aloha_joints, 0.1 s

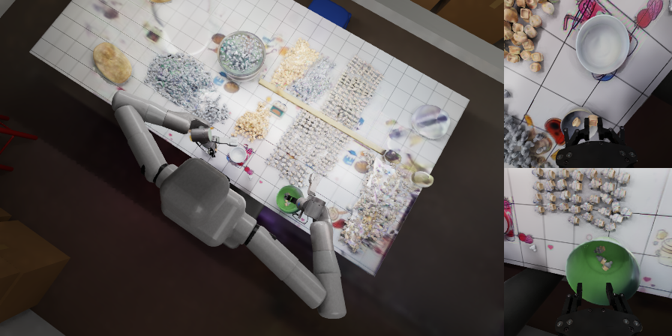R joints 51 101 -72 -133 138 54 -38, 208 -296 155, 0 23 -97, 9 -97 -23, 41. L joints -91 64 123 -133 -104 57 30, 217 192 70, 0 -8 -100, -82 -57 5, 14. Camera 110 -128 1303, 11 7 -99, 54 -84 0
[-1.587, 1.109, 2.149, -2.314, -1.823, 0.997, 0.531, 0.20, 0.894, 1.762, -1.260, -2.323, 2.405, 0.951, -0.656, 0.59]

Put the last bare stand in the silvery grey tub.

[-1.617, 1.151, 2.208, -2.291, -1.712, 1.002, 0.440, 0.00, 0.894, 1.762, -1.260, -2.323, 2.405, 0.951, -0.656, 0.60]
